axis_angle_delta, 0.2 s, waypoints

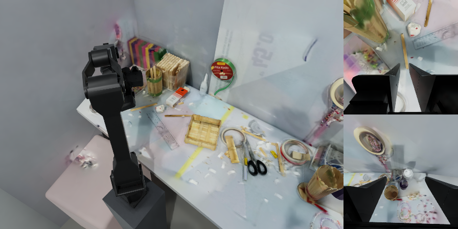R 359 -250 286, 77 -1 -64, 0 -100 2, 86. L 262 503 61, 30 -14 -94, -65 -76 -10, 19. Camera -124 3 699, 50 39 -77, 62 -79 0

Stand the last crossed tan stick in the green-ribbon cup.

right position: 0.0 0.0 0.0
left position: -0.7 0.0 -2.0; rotation: -0.69 0.05 0.72 10.3; gripper: 2.1
